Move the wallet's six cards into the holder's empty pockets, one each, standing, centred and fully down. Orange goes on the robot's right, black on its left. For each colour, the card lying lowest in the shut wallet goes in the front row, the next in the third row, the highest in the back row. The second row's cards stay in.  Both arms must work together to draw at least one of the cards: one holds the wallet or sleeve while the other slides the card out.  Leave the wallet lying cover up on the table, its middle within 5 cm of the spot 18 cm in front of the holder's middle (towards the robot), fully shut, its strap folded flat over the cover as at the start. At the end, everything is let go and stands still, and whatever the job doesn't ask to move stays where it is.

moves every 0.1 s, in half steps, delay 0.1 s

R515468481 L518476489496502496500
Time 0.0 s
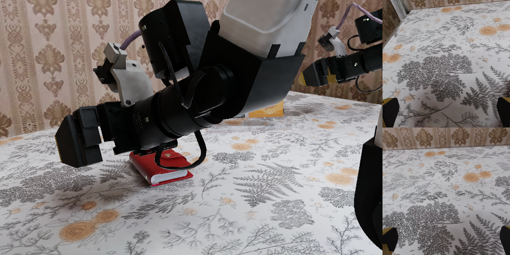C518 R576538463435540565572505569094 L464543356426544551561514578094

R531438463 L536450476490506490500
R520426440496506499500 L542450479487508485500
R500436429493514496500 L541466489482512481500
R492484444487514491500 L528504499481510479500
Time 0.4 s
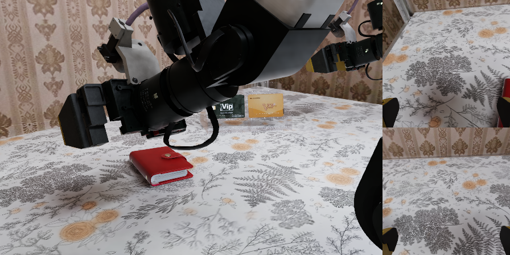C518 R579528459434537566572505569094 L467536353426546550562514578094

R484508458483524486500 L531520507476514475500
R476502467484532488500 L533510512479516478500
R457488458486534492500 L530494517482518478500
R450488454487536493500 L530488520484520479500
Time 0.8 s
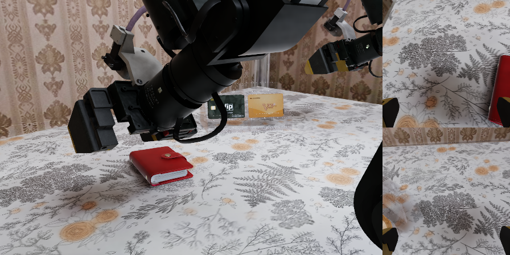C518 R573528446439547564574504567094 L472540352435561545566516573094

R459496459486542492500 L533490517482520478500
R465500459487544491500 L536494517481520477500
R465498459487544491500 L537496516479520475500
R467496456487544491500 L539502514478520474500
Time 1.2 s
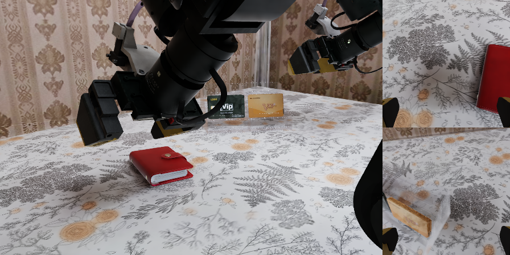C518 R561528436449555566581505558094 L475539353445571543572515568094

R469498454487542491500 L539508511476520473500
R471502452488542489500 L541510508476520470500
R473504450490540488500 L541508508476520470500
R476504450490540485500 L543506510478520471500
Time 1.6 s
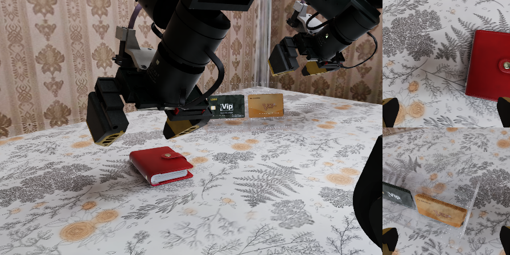C518 R550528426460562568589507546094 L479540354457582538578513561094

R476504450491538483500 L543506510478520471500
R478502450492536482500 L544506508478520471500
R486504454494534480500 L541504506479518472500
R505504469498528482500 L537502504484516477500
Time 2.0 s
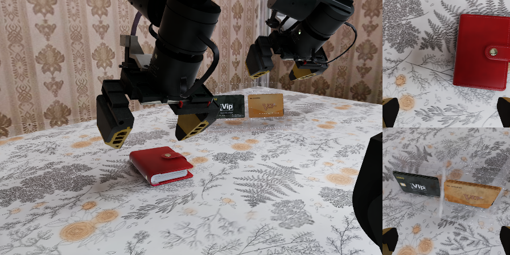C518 R540528417470568567594508534094 L482541356468589533583510555094

R513504477499524480500 L534500502486514479500
R516504480499522480500 L531500502487512482500
R506502479499518483500 L528498505488512483500
R508504477499514483500 L526496508490512485500
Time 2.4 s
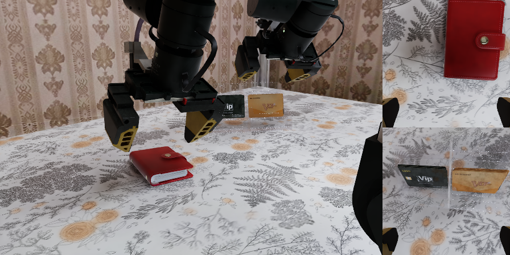C518 R534529411480572567597507522094 L486543356477594526586507551094

R513506480501512482500 L524496506492510485500
R514506485499510483500 L523494505494510486500
R515506487499510483500 L521494503495510487500
R517506488499508483500 L520494505494510489500
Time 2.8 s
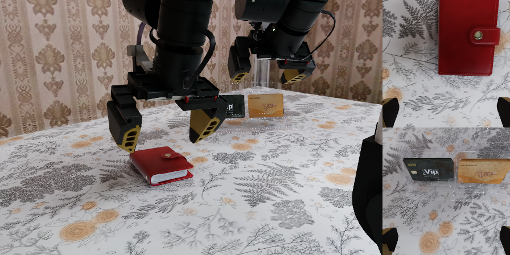C518 R532529407484574566598506517094 L487543356482596523587505548094

R514504488502508483500 L519494506494508489500
R515506487502508483500 L519494506494508489500
R519506491504506484500 L517494505497508489500
R525506496504504484500 L516494504498506490500
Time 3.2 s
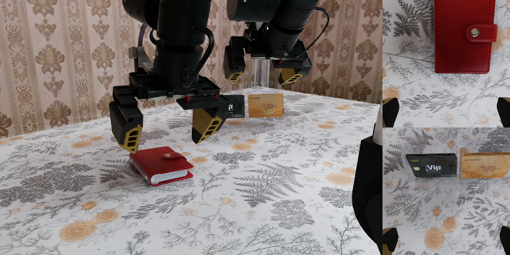C518 R530529405487575565599505514094 L488543356484596521588504547094

R528506502504502484500 L514492505500506492500
R524504503505502486500 L513492504498506493500
R523504502505502486500 L512492505498506493500
R523504502505502486500 L510494504500506494500
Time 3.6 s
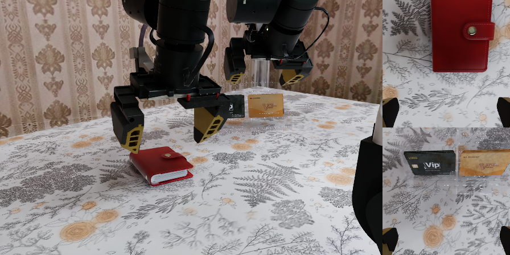C518 R530529405488576564599504514094 L489543356486597521589503546094

R520502502505502488500 L509498503
R514502502505502491500 L507500501
R509498503504500496500
R503498503
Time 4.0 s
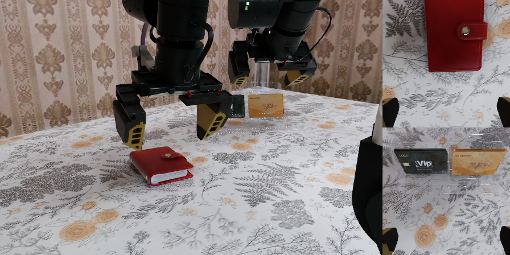C518 R533530404492575565599499513094 L490542357488597521590501544094

R500496503
R500496503
R500496503
hold
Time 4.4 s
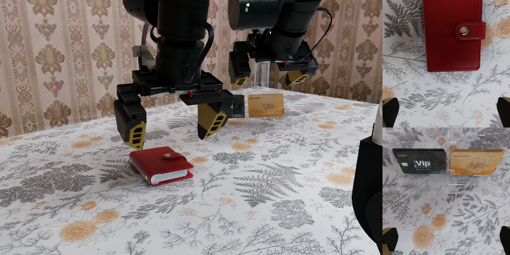C518 R533530405493575566599498513094 L490542357489597521590501544094

hold
hold
hold
R520498511496490496500 L495522517
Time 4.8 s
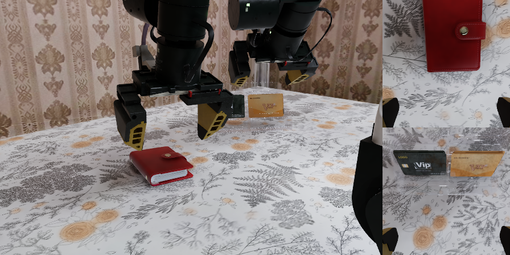C518 R533530405493575566599498513094 L490542357489597521590501544094

R539494520490480493500 L492544539500498500500
R548484525486474495500 L488560551
R542458525477466504500 L481560556504494504500
R541450532472462507500 L475550553509492508500
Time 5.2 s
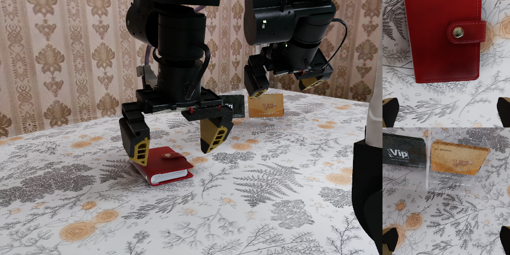C518 R542533407496576565597487521094 L491551360493598517591499542094

R525464523476468505500 L473528543510492510500
R525474520475464504500 L474526533510492510500
R529482519473458500500 L474530528510492510500
R527488512476464499500 L478526521507492510500
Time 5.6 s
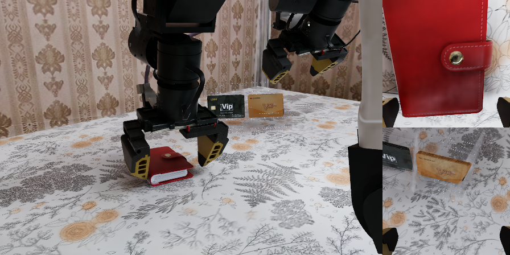C518 R551529413490581557593487535094 L490557365493598518591499542094

R529474519476462502500 L484518515506494508495
R532472519473458502500 L489510506505494507495
R526480510477462504500 L490508502503494506495
R533476517476460502500 L493508499502494504495
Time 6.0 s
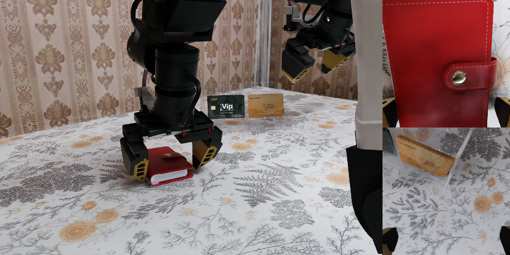C518 R561528417488587547586485549094 L488559367491597520590499543089

R540478515475456501500 L493508499502494504495
R530482509479462502500 L494508495499494504495
R535476516477460504500 L497508494499496501495
R539476514475454501500 L498508493499498501495
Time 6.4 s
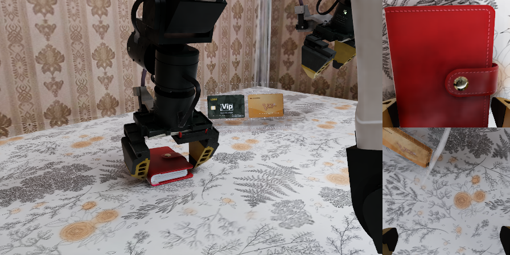C518 R570526422487592538578486561094 L488559368490597522590500544082

R533484506477460501500 L500504494499500501495
R536480509479460502500 L501504496497500500495
R535484503477458501500 L501502499499500499495
R540484501477458501500 L501500499499500499495
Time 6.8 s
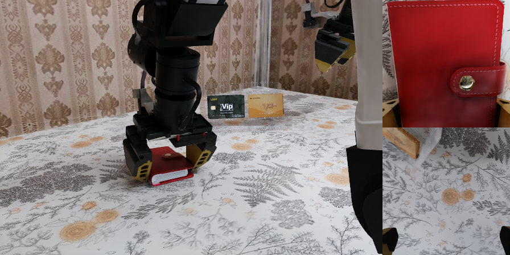C518 R576524427485595528569489572094 L487560367488597521589501545075

R527484500483468503500 L501500499499500499495
R521484492485468505500 L501500499499500499495
R517486491485470505500 L501500499499500499508
R517486494485474508500
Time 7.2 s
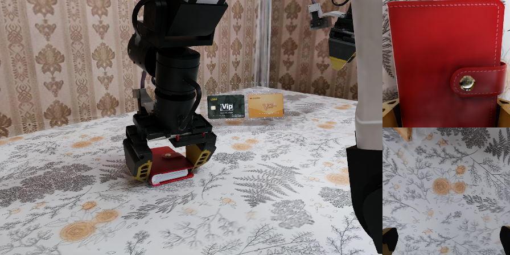C518 R582523429487597521560491579094 L487560367488597521589501545075

R515484498486478509500
R511482494488478510500
R508484491488480510500
R507484493489482509500
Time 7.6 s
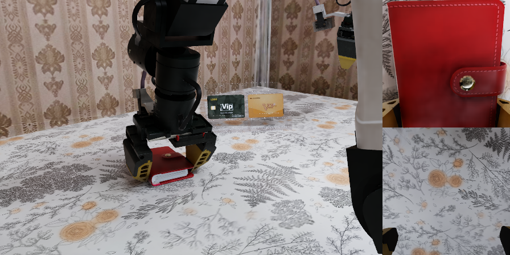C518 R587523431488598515553493584094 L487560367488597521589501545075

R505482494490482510500
R501482493492484512500
R494480492492488514500
R490480490494490516500
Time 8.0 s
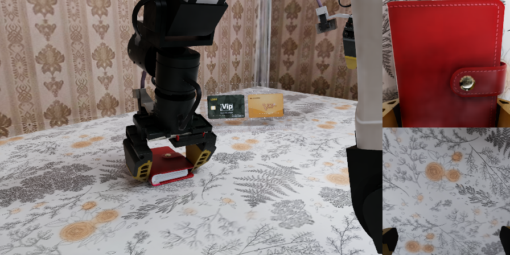C518 R589523431490599512549494587094 L487560367488597521589501545075

R488480489494492516500
R487480491494494516500
R487480491494494516500
R488482492495496514500
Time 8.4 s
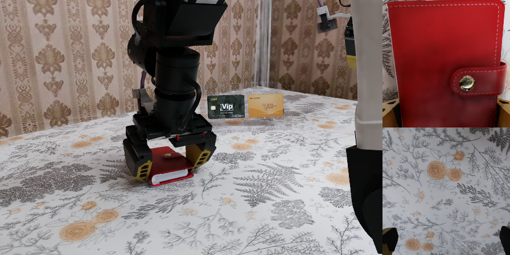C518 R589523431489599511547496588094 L487560367488597521589501545075

R488486495498496511500
R490492499499498507500
R493496502
R494498503
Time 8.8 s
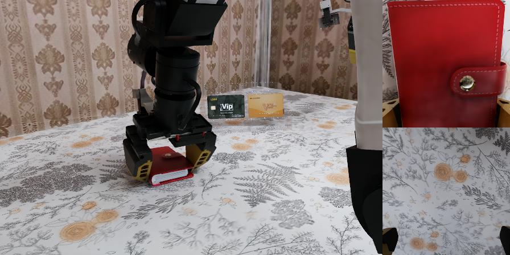C518 R589521430484598508545500589094 L487560367488597521589501545075

R496498504
R497498503
R497498503
R497498503
R497498503
R497498503
R497498503
R497498503
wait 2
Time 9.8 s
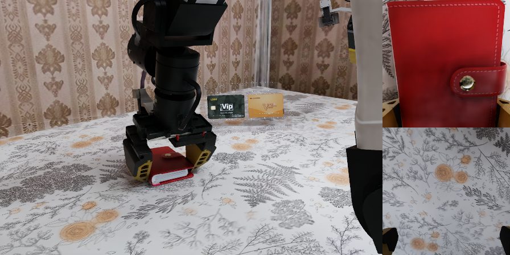C518 R588521430483598508545500589094 L487560367488597521589501545075

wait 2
L501472501
L503446500
L526434502501508501500
L551430504504516501500
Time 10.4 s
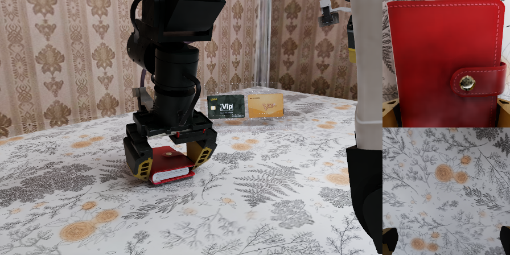C518 R588521430483598508545500589094 L488558367490598518589501545075

L575438504507524504500
L588450502507526504500
L592470495506528503500
L593486488503528503500
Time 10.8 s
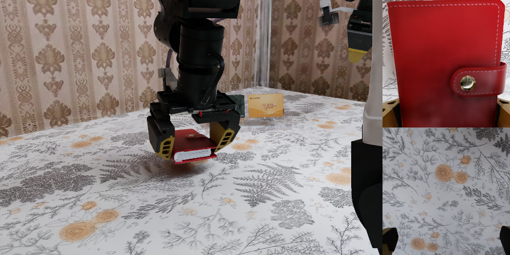C518 R588521430483598508545500589094 L499551369492597521594501534075

L593488488501526501500
L592484490504526501500
L590482494507526501500
L589482492507524501500
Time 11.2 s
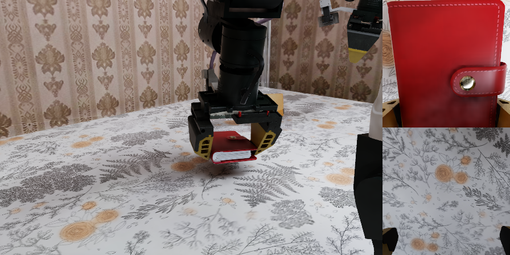C518 R588521430483598508545500589094 L515552368496598520598500518075

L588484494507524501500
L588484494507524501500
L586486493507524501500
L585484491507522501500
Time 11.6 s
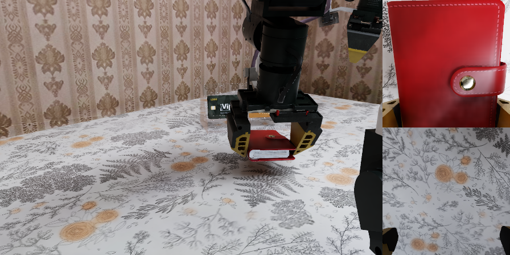C518 R588521430483598508545500589094 L528552368499598520600500504075

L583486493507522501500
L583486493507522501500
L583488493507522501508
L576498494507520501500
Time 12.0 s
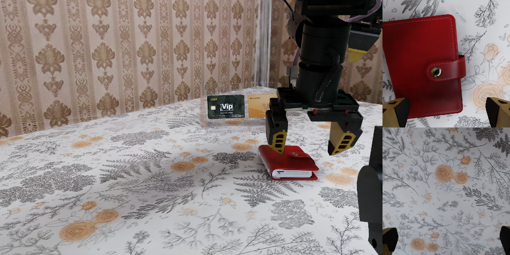C518 R588521430483598508545500589094 L545551368503598521599499487073

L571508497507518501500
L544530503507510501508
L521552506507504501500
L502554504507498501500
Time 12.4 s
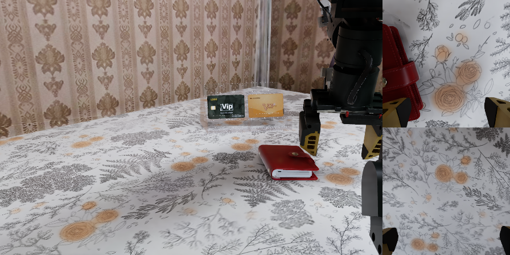C518 R588521430483598508545500589094 L556552367506598521597499476071

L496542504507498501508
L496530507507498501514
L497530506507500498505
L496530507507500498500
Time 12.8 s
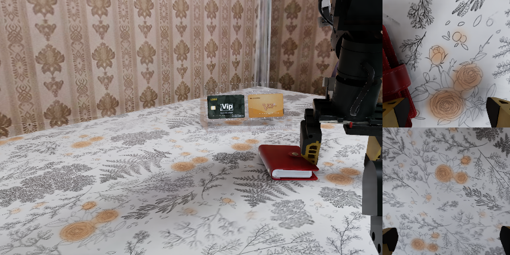C518 R588521430483598508546500589094 L557556366505598520597500476076

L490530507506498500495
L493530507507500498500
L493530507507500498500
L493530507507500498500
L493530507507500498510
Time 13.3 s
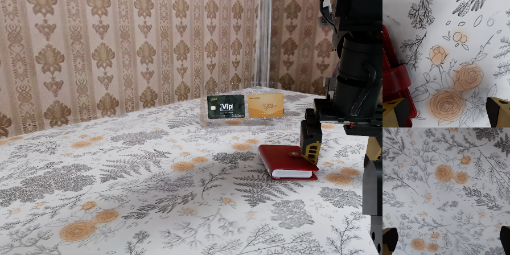C518 R588521430483598508546500589094 L557556367504598521597501476074

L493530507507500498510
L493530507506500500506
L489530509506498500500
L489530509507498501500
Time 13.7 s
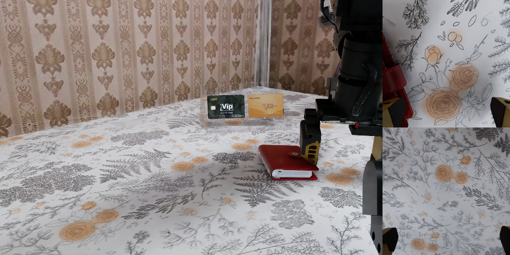C518 R588521430483598508546500589094 L558556366506598521597500475082

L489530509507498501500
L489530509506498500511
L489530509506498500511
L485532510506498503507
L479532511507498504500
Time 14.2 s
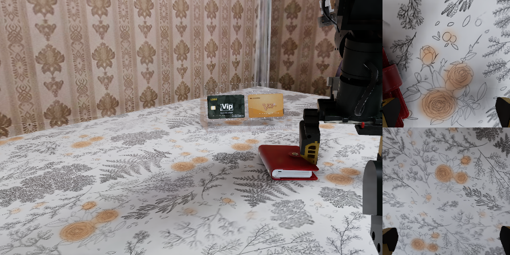C518 R588521430483598508546500589094 L559555366507598520597498475092

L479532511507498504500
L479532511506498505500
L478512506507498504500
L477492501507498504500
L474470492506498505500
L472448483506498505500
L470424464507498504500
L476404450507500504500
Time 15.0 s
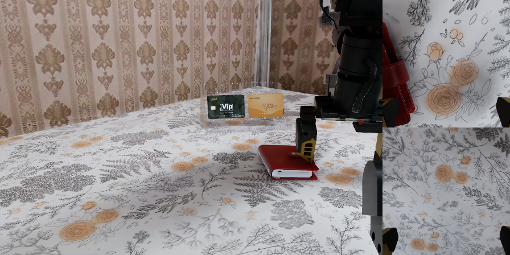C518 R588521430483598508546500589094 L557553365506598521597499476093

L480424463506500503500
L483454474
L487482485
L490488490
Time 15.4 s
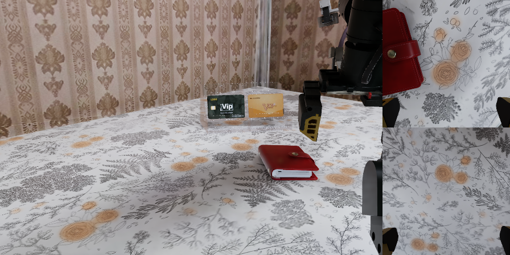C518 R588521430483598508546500589094 L556544361506597523597500476093

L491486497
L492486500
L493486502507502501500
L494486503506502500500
